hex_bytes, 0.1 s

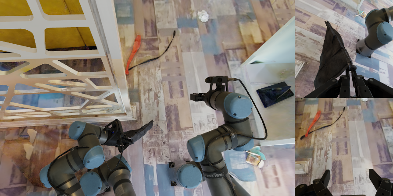R 298 794 288, -1 89 46, 100 -1 4, 88. L -50 953 82, 66 74 -8, 30 -37 -88, 9. Camera 1144, 4 95 32, 100 -4 0

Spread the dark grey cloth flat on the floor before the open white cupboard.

8008008008008008000008108EE9407EE863865FFF
